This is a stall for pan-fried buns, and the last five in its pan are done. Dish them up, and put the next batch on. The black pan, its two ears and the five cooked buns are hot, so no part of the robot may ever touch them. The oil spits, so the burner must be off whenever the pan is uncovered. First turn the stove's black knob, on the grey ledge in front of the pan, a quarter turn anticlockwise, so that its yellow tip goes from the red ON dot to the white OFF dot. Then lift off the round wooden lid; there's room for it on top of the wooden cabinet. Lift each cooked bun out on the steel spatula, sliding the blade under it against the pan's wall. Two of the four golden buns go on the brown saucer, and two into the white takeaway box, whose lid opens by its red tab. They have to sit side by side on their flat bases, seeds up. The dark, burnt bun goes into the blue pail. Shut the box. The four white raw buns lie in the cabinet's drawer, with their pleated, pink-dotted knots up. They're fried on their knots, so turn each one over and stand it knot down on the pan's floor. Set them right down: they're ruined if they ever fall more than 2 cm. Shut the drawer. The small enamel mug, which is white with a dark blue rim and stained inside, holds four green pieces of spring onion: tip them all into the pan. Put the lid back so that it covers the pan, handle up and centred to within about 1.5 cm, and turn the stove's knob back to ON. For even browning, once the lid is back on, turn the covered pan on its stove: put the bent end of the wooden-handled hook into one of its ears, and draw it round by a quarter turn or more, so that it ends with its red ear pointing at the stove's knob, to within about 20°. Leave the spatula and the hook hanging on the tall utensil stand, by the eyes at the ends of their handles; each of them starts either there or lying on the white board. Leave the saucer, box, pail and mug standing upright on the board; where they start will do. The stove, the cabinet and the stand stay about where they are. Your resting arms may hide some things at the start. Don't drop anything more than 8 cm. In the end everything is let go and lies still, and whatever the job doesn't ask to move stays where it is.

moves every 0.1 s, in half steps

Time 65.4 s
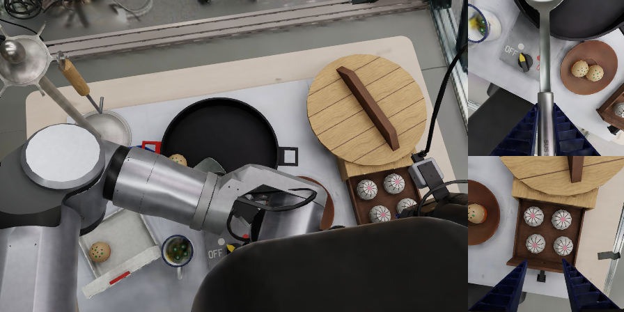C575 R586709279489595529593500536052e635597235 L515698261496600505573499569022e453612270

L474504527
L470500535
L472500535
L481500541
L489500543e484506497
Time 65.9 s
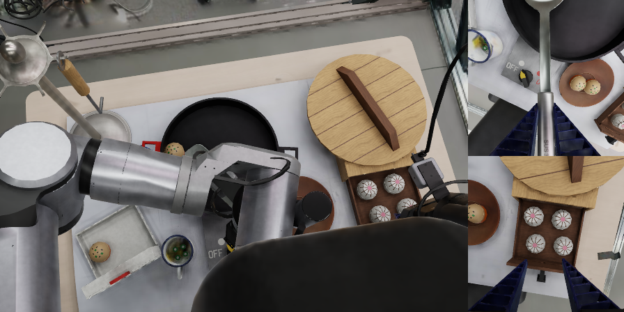C575 R586709279489595529593500536052e635597235 L509698270496600505573500568022e448611270

L501498545e493508496
L503498546
L505498546
L506498548
L504498548
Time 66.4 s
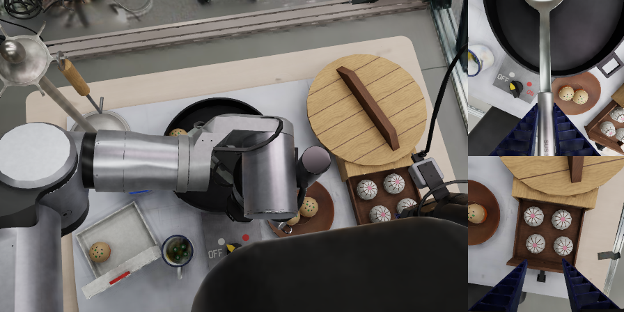C575 R586709279489595529593500536052e635597235 L509698281496600505573500569022e449611270

L503498547
L500500541
L501498535
L508504512507498504490
L518510491514498511490
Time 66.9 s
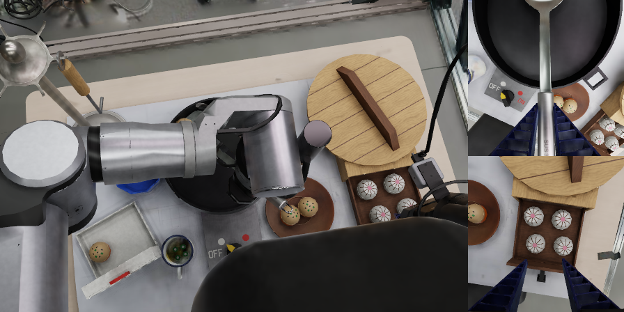C575 R586709279489595529593500536052e635597235 L510699288494599508571499570022e451610270

L521486468515502515490
L522456462515502515490
L486460481511496508490
L450478496505488503490
L446490505504486503490
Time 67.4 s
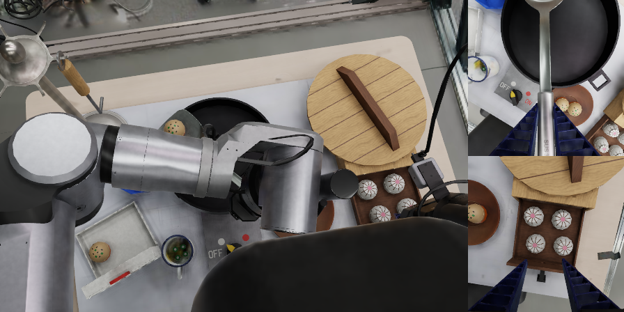C575 R586709279489595529593500536052e635597235 L506693283484597516567499574022e453607271

L453498503500486500490
L443500507500482498490
L451500508500484500490
L470500506500480500490
L469500510500470498490
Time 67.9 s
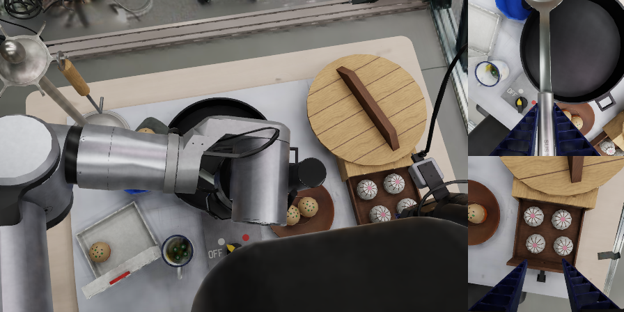C575 R586709279489595529593500536052e635597235 L496693285481597514554499584022e445607270

L477500512500480500490
L487500512500478500490
L493500513500466498490
L491500516500460500490
L492500517500460500490
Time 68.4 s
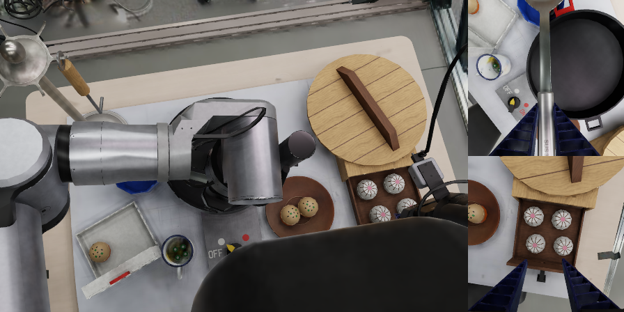C575 R586709279489595529593500536052e635597235 L492693288478597508529499596022e444607270

L498500512500478498490
L496500509500480500490
L494500509500474500490
L494500511500474500490
L496500509500476498490
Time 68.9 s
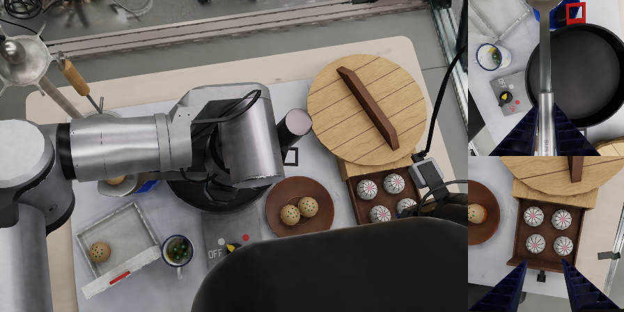C575 R586709279489595529593500536052e635597235 L490693290477597503508499600022e444608270

L496500511500474498490
L494500511500474500490e504490503
L496500507500484500490e504488503
L499498506
hold
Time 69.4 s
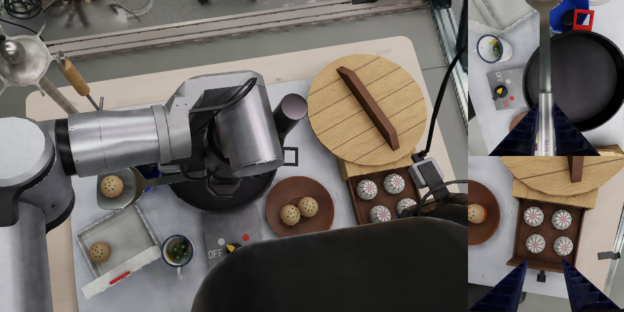C575 R586709279489595529593500536052e635597235 L490693292477597500494499600022e445607270

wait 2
L497500504500492500490
L494500507500484500490
L494500511500472500490
L493500513500464500490
L493500515500462500490
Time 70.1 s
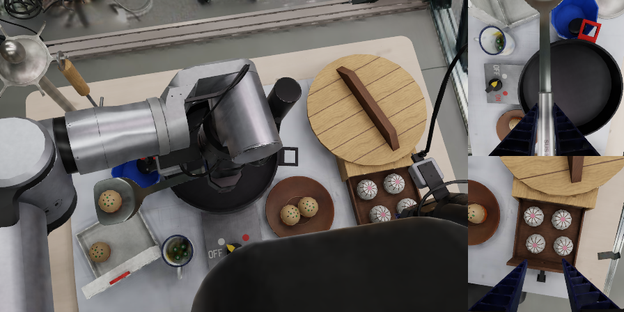C575 R586709279489595529593500536052e635597235 L488693294477597495472498596022e445608270

L491500514500462500490
L491504513500462498490
L494508511501464496490
L494534499507478485490
L491558486513490476490
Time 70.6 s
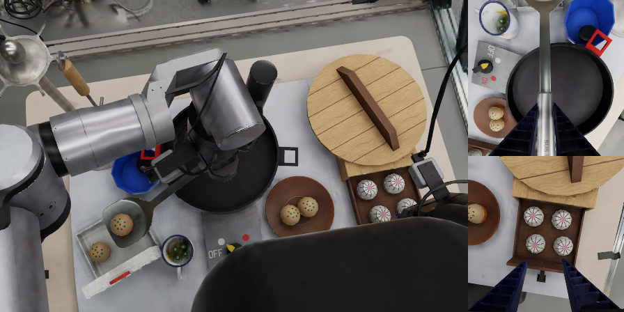C575 R586709279489595529593500536052e635597235 L486697297486599494447498585022e439610268

L482530470513498474490
L477492471513500474490
L478468479516502473490
L476468477516502473490
L482472480513502478490
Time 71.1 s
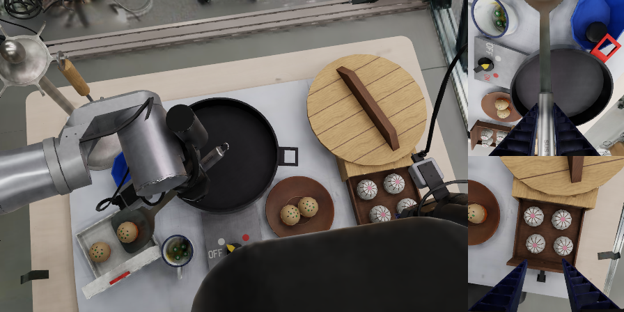C575 R586709279489595529593500536052e635597235 L480695292509599507446499584022e416609256

L485476483509502484490
L497478493507502487490
L500480498506500489490
L519472508504500493490
L527464516
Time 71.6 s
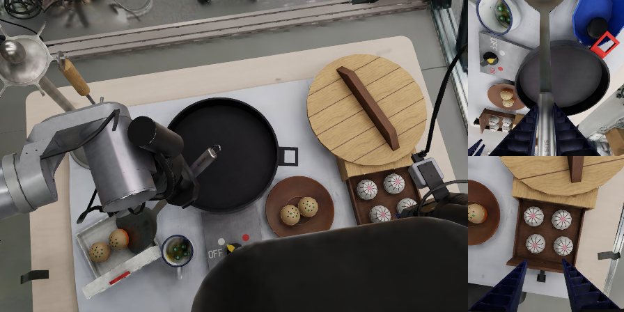C575 R586709279489595529593500536052e635597235 L480689291517598511446500584022e410606251

L541452531494500511490
L539446537487500526490
L523448546493498525490
L497460546500492520490
L464468536510488510490e494488499
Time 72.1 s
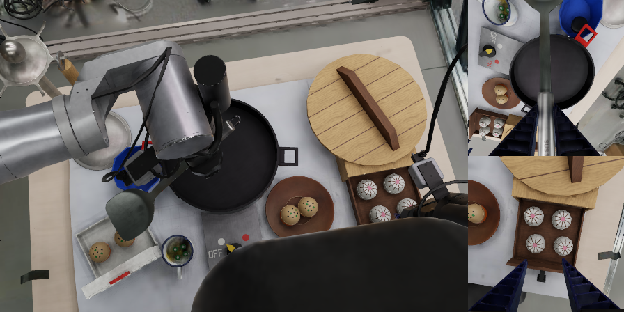C575 R586709279489595529593500536052e635597235 L484678300500600507444494583022e423601263

L448468526520486502490e455492472
L443470519521486498490
L446472513521488496490
L442472513524488495490
L447478508519490496490
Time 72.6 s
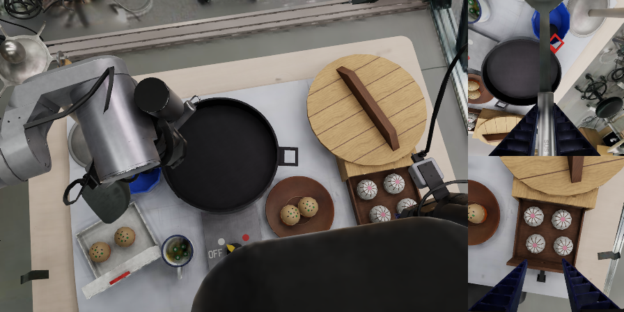C575 R586709279489595529593500536052e635597235 L468671305499597525434480572022e410597253

L447480497518488491490
L440482494519484486490
L451488492515488489490
L455492483513488486490e454494425
L446492477514484480490e449484400
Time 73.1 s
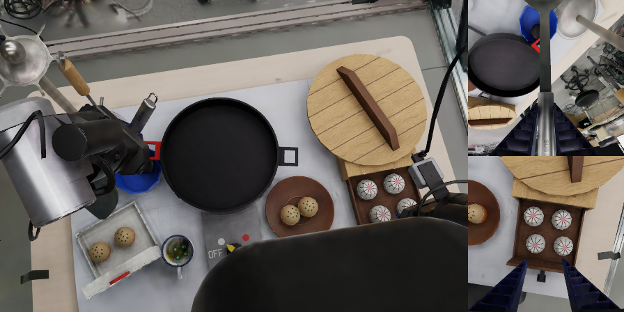C575 R586709279489595529593500536052e635597235 L455668303506592540423479560022e397593235

L451498478511488486490
L456498477511488484490
L448496473515486477490
L448500475509488484490
L451498478509490486490
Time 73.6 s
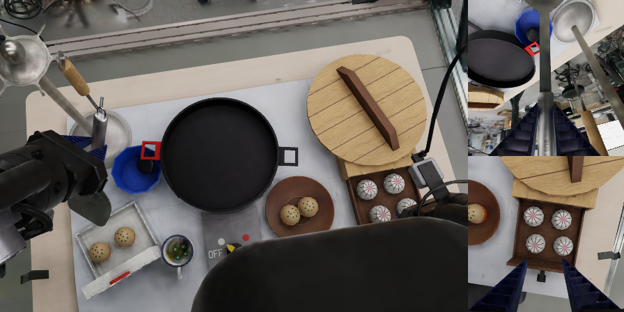C575 R586709279489595529593500536052e635597235 L442667298515585551414487548022e391583214

L444490484516490481490
L442496484513490484490
L441496490511492486490
L437486499515494485490
L428486502515494485490
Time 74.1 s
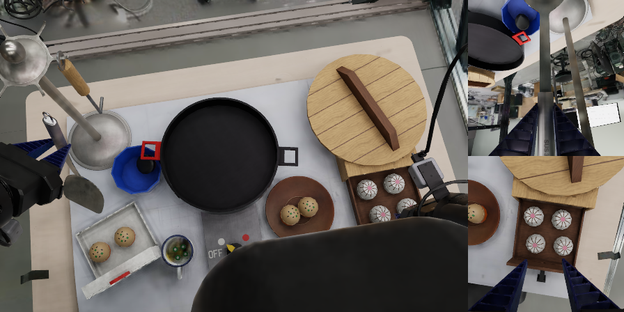C575 R586709279489595529593500536052e635597235 L428663297524573564409494541022e392571203

L432486502515496487490
L437484508515496489490
L445484509512496490490
L458488508510498492490
L464492505507500493490
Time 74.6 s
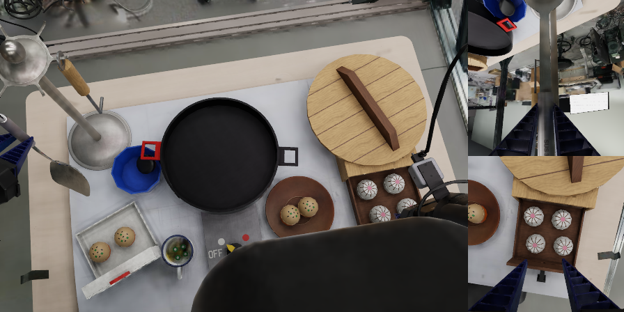C575 R586709279489595529593500536052e635597235 L415659299530563572408499539022e393569201

L480502510505500495490
L493510515
L501508515502500498490
L499504514
L501504515
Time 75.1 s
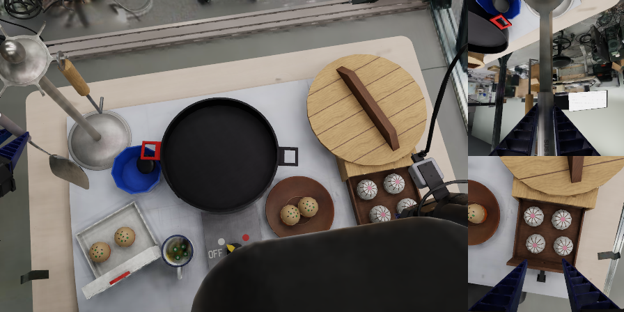C575 R586709279489595529593500536052e635597235 L413661301531561573408500539022e392572202

L501504515502500498490
L502502513
L500502510
L501500506
L501498504
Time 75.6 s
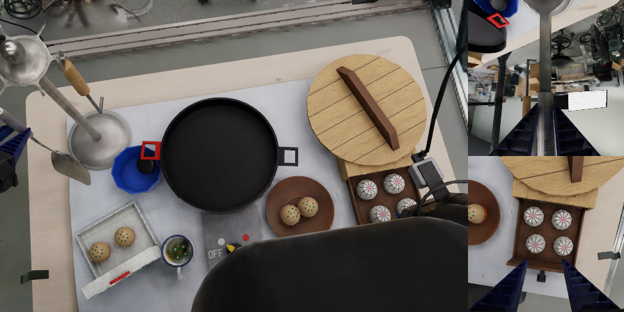C575 R586709279489595529593500536052e635597235 L413662303531561573408500538022e391575203

L502498502
L502498502
L504498503
L504498503
L504496503
L504496503
L504498503
hold
L502498502
L502498502
L502496502
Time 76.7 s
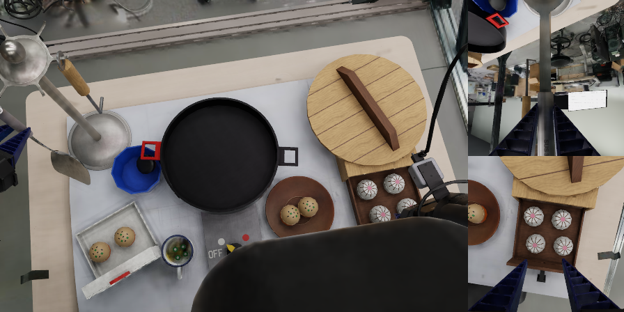C575 R586709279489595529593500536052e635597235 L413662304531561573408500538022e391575203

L504496501
L504498501
L504498501
L504498501
hold
L504498501502502498490
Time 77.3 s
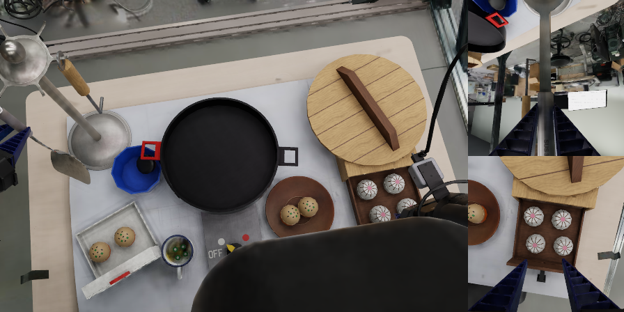C575 R586709279489595529593500536052e635597235 L413662304531560574408500539022e391575203

L504496503
L503496505
L505496507
L509496516
L512496521
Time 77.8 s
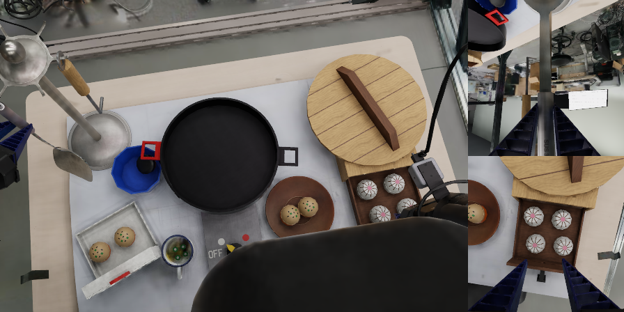C575 R586709279489595529593500536052e635597235 L414662306531560574408501539022e391576204

L509496516
L505498513
L505502513
L507502514
L506502509
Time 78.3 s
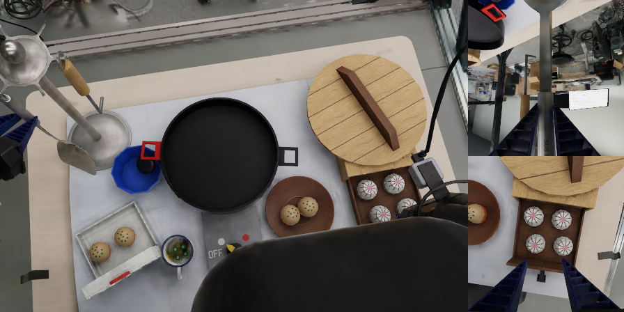C575 R586709279489595529593500536052e635597235 L415662309531560574408500539022e390578205

L505506507
L503510507
L503508507
L502504502
hold
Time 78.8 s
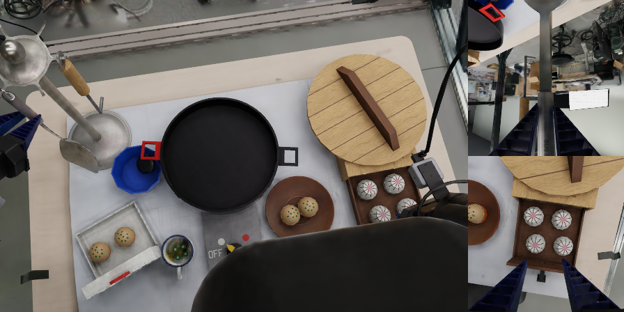C575 R586709279489595529593500536052e635597236 L415663310531560574408500539022e390580206

hold
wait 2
R494508499498492500500 L502500500502500498524
R488518498496484499500 L502500500502500498524
R482532498495478497500 L500500500500500500519
R478542498495472497500
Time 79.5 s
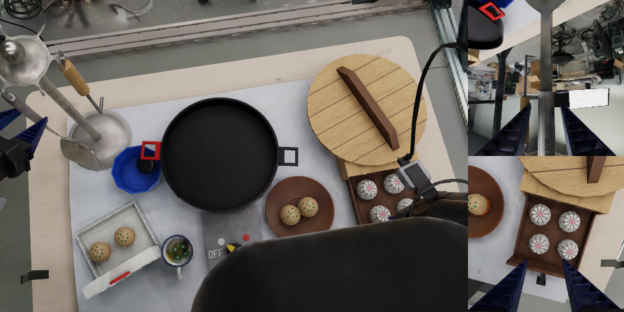C575 R583714278486596525587500549052e634602237 L416663310532559574408500539044e390579206

R478550499495476497500 L491486484
R485554501496484497500 L485474464
R491560504498492500500 L485472444501504504460
R497564505 L491476435505510507460
R499552506 L503504437507520514470
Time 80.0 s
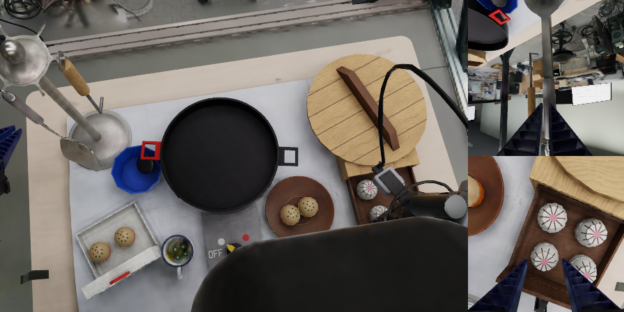C575 R580728279485597521582500558052e630615238 L413657299533557575411494544006e392571201

R499538504 L515528446510526518489
R499518504500500500460 L521538449512528519500
R500506500500500500460 L519536449512526519500
R500502502500500500460 L518536451512526521500
R500502500500500500460 L518536451512526521500
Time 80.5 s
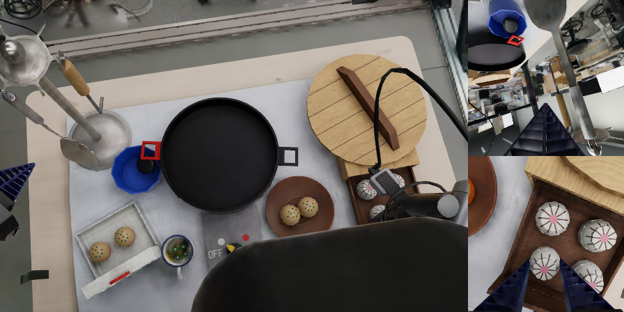C575 R580731279485597521582500558044e629618238 L419665287542555572428471563000e392572201

R500484498500500500460 L520536451512528521500
R503468495 L518536451512528519500
R499444496500500502490 L518534453512528519500
R493432494499500506490 L516534452512526521500
R492452498 L510522469508516512500
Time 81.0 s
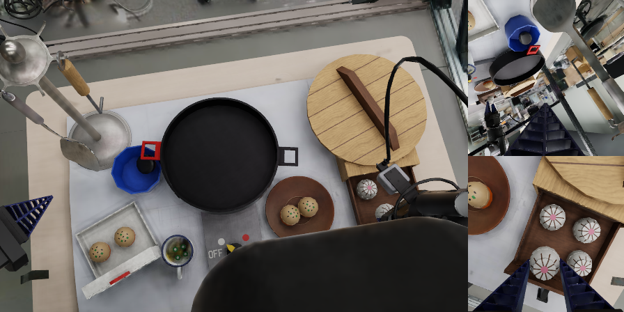C575 R580721279483596521582502557044e632609239 L423673276549555568452452573000e391576200

R473464501499500516490 L513524468506516511500
R453460503496500528490 L516530460510524518500
R447454511497500532490 L520536451512528521500
R442458515497502534490e503474505 L520534451514528521500
R442460515497502534490e501482504 L520534451514528519500
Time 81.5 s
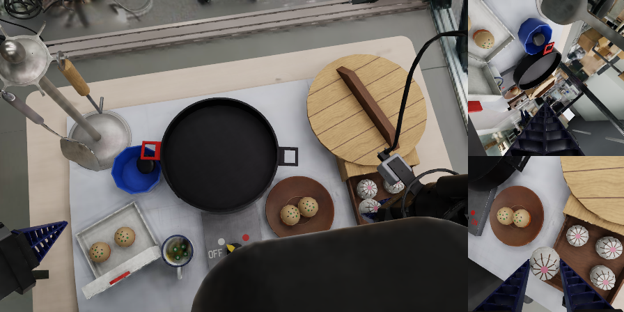C575 R566710279458589517578526557044e633601240 L428680266554556563479437575000e390580200

R444462513497502534490 L520536451512528519500
R444462513497502534490 L518536451512528521500
R446462513497502534490 L518534451512526521500
R446462513497502534490 L519534449512526521500
R444462515497504534490 L523534450512528521500
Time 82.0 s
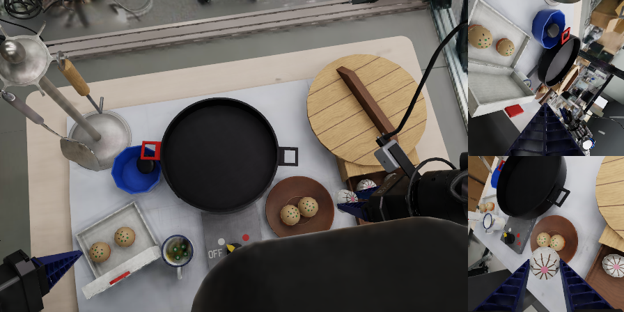C575 R551700282432572515566551555044e633602240 L433688254558560555511427567000e390583200

R444462513495504534490 L525534450512528519500
R444462513495504534490 L525534450512528519500
R442460513497502536490 L523534450512528521500
R442460513497502536490 L523532450512528521500
R444462515495504536490 L525532450512528519500
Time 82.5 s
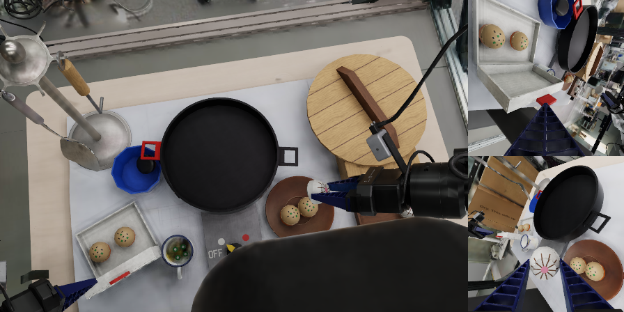C575 R535689284413547514547572552044e630617234 L438697242560564548542424550000e389587198

R442460513495502536490 L526532452512528519500
R447462511496502532490 L540540474508518512500
R450464514498502530490 L552546494503508505500
R465476511499502522490e470550486 L544534503502504502500
R474482509499502516490e472542486 L516518524
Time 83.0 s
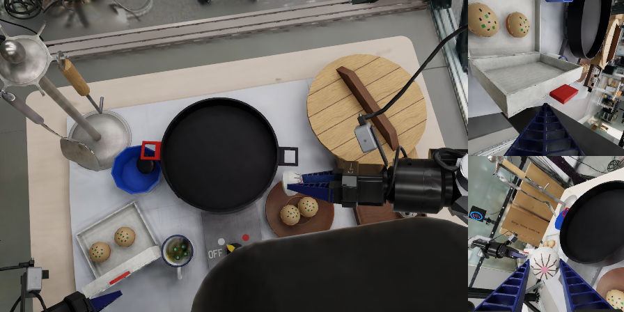C575 R523681287404524514528583549044e623630231 L447706238559567544554426540000e389595198

R476482507497502516490 L499510547
R485490503498500510490 L479502563
R495496503 L465496560
L469496543
L469504543
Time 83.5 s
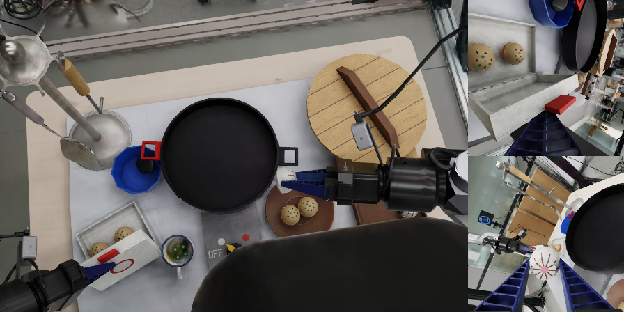C575 R521679287403519514523585548044e620634230 L442706252560567544553426540000e389597203

Re494510491 L465512552
Re492510490 L470510545
L472520539
L471532543
L474524539
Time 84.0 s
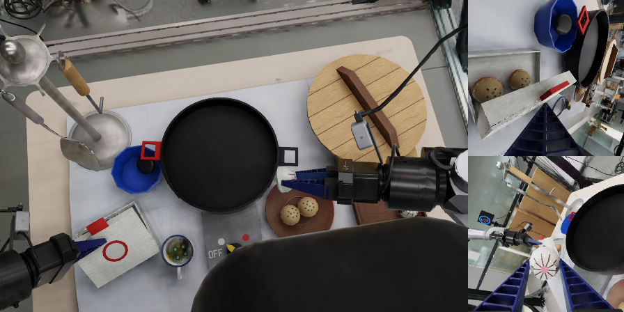C575 R520679287403519514523584548044e619635229 L435711263560567544553426540000e390602210

L475532534
L475548534e514556521
L478540528e513548515
L479536522
L484542519
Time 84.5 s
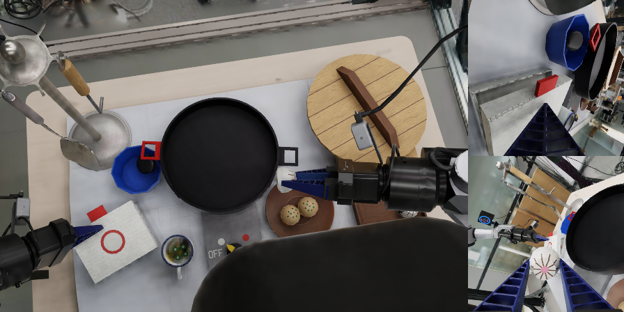C575 R520679287403519514523585548044e619635229 L431720270560567544554426540000e393612214

Re494508491 L489542516
Re494508491 L488536510
L489504502
L490474498
L511450498495500495540
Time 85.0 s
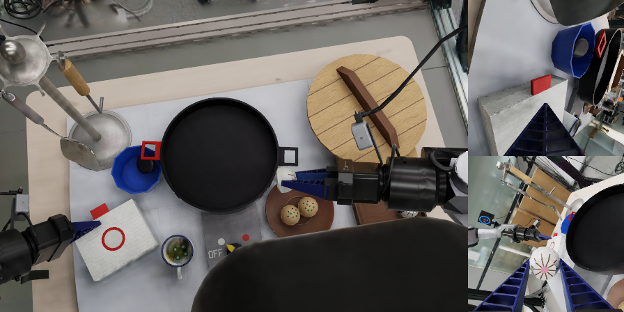C575 R520679287403519514523585548044e618636228 L429721272560567544553426541005e394615216

L534440503492500488540
L534452503494500489540
L544468505493498486532
L560476506488496481519
L571474511486498479508
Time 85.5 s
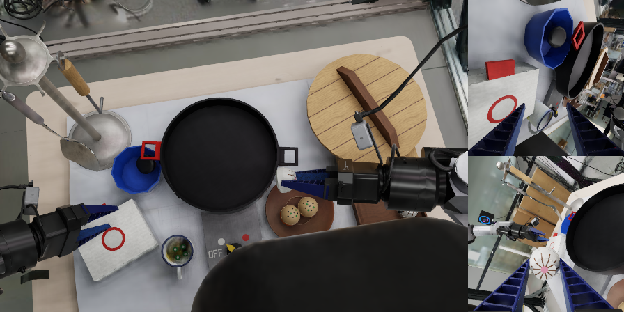C575 R520679287403519514523585548044e618636228 L440711274567562541542423549061e393609218

L546484505491500486500
L546484505493500486500
L558480506487496483500
L574472509486496479500
L546484503493500486500
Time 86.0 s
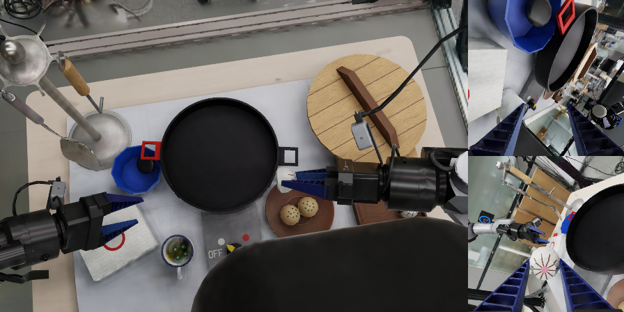C575 R520679287403519514523585548044e618636228 L454706277575555537529423556062e394610222

L544486503493500486500
L556480507487496483500
L571472511486496479500
L546484503493498486500
Re495506493 L544486503493500486500
